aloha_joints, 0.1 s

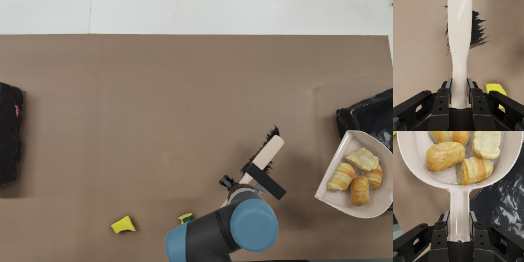R joints -241 -103 123 -99 -71 -122, 344 -588 203, 20 32 -93, 85 -52 0, 28. L joints -247 -68 94 -124 -86 -25, 392 -131 170, 12 -11 -99, -67 -74 0, 21. Camera 449 2 874, 15 -2 -99, -2 -100 2
[-4.314, -1.188, 1.634, -2.162, -1.501, -0.431, 0.25, -4.209, -1.795, 2.150, -1.725, -1.241, -2.122, 0.33]

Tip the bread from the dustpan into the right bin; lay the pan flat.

[-4.223, -1.338, 1.804, -2.181, -1.515, -0.387, 0.00, -4.209, -1.494, 1.820, -1.616, -1.259, -2.324, 0.00]
